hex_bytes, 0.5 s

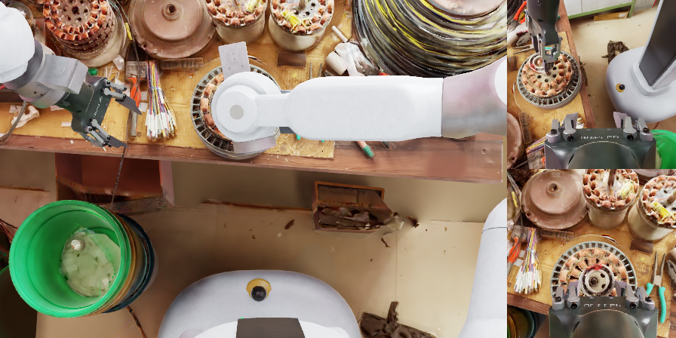R -27 1050 328, -5 94 34, 98 -1 18, 55. L -203 978 253, 44 89 -14, -31 0 -95, 59. Camera 1583, 0 98 19, 100 0 0

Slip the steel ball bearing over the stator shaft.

7EE7DB83C8237FE7E7DAF8077EE7F78008008006A1
